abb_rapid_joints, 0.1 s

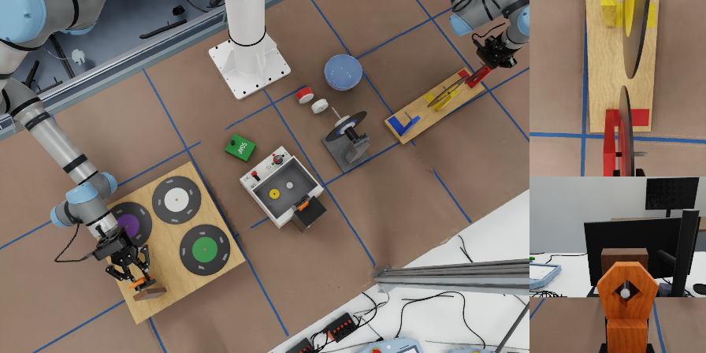R joints 65 -102 88 -4 84 50, 602 -705 236, 90 -1 -44, -1 -100 -1, 36. L joints -76 -98 -97 -81 -121 72, 540 723 193, -3 24 -97, -100 -6 2, 17. Camera 787 -377 1445, -22 13 -97, 50 86 0
T_ROB_R: MoveAbsJ [65.3,-101.7,88.2,-3.8,84.2,49.8], vmax, fine, tool0;
T_ROB_R: g_MoveTo 35.5;
T_ROB_L: MoveAbsJ [-76.3,-98.0,-97.3,-80.6,-121.4,71.6], vmax, fine, tool0;
T_ROB_L: g_MoveTo 17.4;

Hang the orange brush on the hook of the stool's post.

T_ROB_R: MoveAbsJ [65.3,-100.5,86.8,-3.5,84.2,49.8], vmax, fine, tool0;
T_ROB_R: g_MoveTo 5.5;
T_ROB_L: MoveAbsJ [-76.4,-98.3,-97.0,-80.2,-121.3,71.8], vmax, fine, tool0;
T_ROB_L: g_MoveTo 17.9;
